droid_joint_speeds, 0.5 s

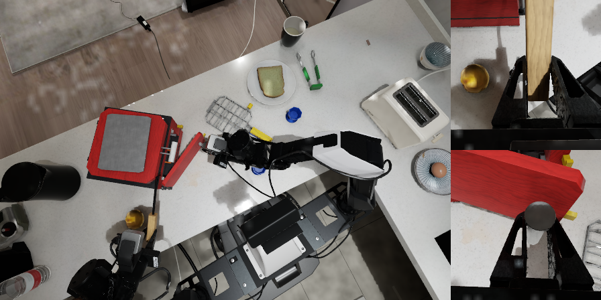R joints 49 107 -69 -21 -12 -8, 390 28 167, 63 57 -53, 66 -75 0, 16. L joints 6 59 -60 42 -28 37, 248 279 241, 49 -42 -77, -64 -77 1, 20. Camera 246 45 865, 15 -9 -98, -50 -86 0

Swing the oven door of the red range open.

[0.23, -0.23, 0.51, -0.24, 0.04, -0.09, 1.00, 0.00, 0.00, 0.00, 0.00, 0.00, 0.00, 1.00]
